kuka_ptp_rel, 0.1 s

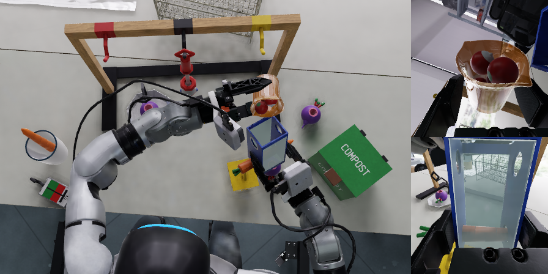R joints 14 -53 -14 -35 54 14 19, 270 -152 151, 80 58 -13, 58 -81 -3, 60. L joints -80 27 -61 23 -1 -19 0, 352 -132 247, 34 -93 12, -28 -22 -93, 55. Camera 86 -43 927, 24 2 -97, 10 -100 0

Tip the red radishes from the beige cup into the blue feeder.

R: GRIP(18.9)
L: PTP_REL {A1 -0.29, A2 0.37, A3 -0.43, A4 -0.34, A5 2.63, A6 0.06, A7 1.64}
L: GRIP(14.2)
